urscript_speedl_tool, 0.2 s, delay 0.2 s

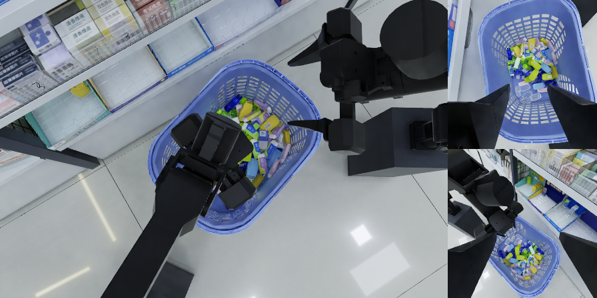R 105 476 155, -76 65 3, 3 -1 100, 86. L -8 686 94, 20 91 36, 61 17 -77, 51. Camera 1058, 0 99 15, 100 0 0

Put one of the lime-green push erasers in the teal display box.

speedl(in_tool([0.000, 0.000, 0.000, 0.00, 0.00, 0.00]), a=5) # right
rq_move(0) # right
speedl(in_tool([-0.029, 0.042, 0.257, -0.15, -0.39, 0.58]), a=5) # left
rq_move(104) # left
